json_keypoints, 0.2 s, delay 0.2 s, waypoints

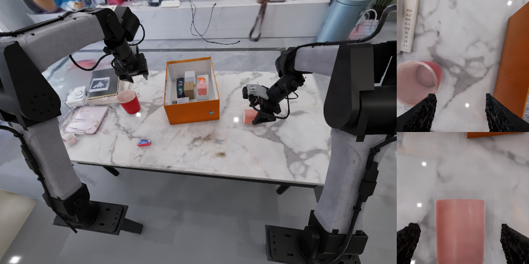R 411 -184 46, -4 49 -87, 100 8 0, 86. L 465 260 154, 33 12 -94, 34 -94 1, 54. Camera -41 -76 552, 56 15 -81, 14 -99 -8
{"right": {"points": [415.2, -242.8, 151.0, 357.8, -188.1, 46.4, 463.8, -180.0, 46.5]}, "left": {"points": [425.5, 246.4, 266.5, 478.1, 225.7, 154.4, 452.6, 295.1, 154.0]}}

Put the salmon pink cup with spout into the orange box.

{"right": {"points": [414.2, -234.6, 133.7, 357.7, -179.4, 28.8, 464.1, -171.6, 29.8]}, "left": {"points": [426.5, 246.4, 267.7, 478.5, 225.4, 155.3, 452.8, 295.1, 155.0]}}
